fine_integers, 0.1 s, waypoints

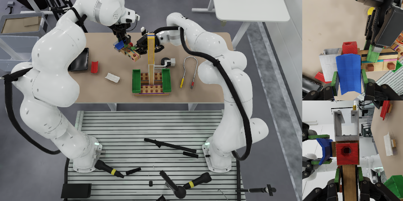R 525 115 187, -50 87 0, -1 0 -100, 32. L 542 171 236, -1 0 -100, -71 -71 1, 44. Camera -192 -1 1043, 41 1 -91, 0 -100 -1
52501,11451,18690,-15307,-4021,4104,3162,54207,17059,23589,29015,-11994,-179,4378

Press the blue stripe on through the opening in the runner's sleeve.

52480,11432,18652,-15335,-4139,4140,61,54248,17068,22596,29028,-11990,-154,373
